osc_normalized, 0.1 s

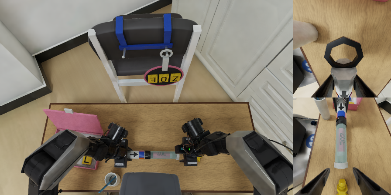R 287 -125 407, -2 34 -94, 100 3 -1, 51. L 284 91 387, 4 -41 -91, 100 1 4, 32. Camera 160 -1 1276, 41 3 -91, 2 -100 -2

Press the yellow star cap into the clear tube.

[-0.006, -0.082, -0.038, 0.067, 0.013, -0.002, -0.11, 0.000, 0.000, 0.000, 0.000, 0.000, 0.000, 0.61]
